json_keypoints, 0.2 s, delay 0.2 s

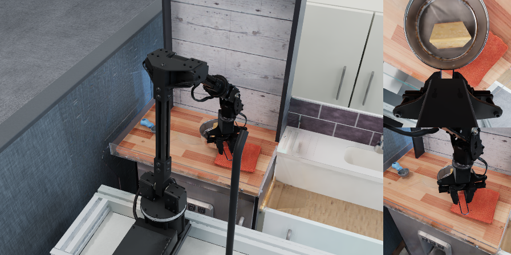R 256 -43 60, -1 0 -100, 58 -82 0, 19. Camera -516 -294 767, 72 32 -62, 40 -92 -1
{"arm": {"points": [257.3, -42.6, 180.1, 244.7, -26.7, 60.2, 267.4, -58.9, 60.0]}}

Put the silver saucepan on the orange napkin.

{"arm": {"points": [243.3, -105.2, 167.7, 238.9, -97.5, 47.6, 251.2, -113.3, 47.8]}}
